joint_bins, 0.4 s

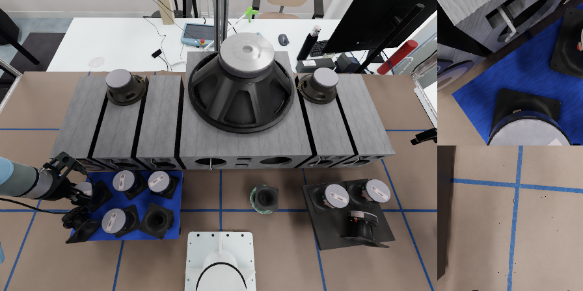R joints 87 -98 99 -86 133 2, 443 -808 186, 0 -3 -100, 7 -100 3, 88. L joints -34 -64 -133 -115 -113 -33, 256 490 162, 0 0 -100, -52 -85 0, 87. Camera 165 11 811, 39 -1 -92, -1 -100 1

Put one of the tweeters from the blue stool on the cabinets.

128 128 128 128 128 128 255 128 128 128 128 128 128 119
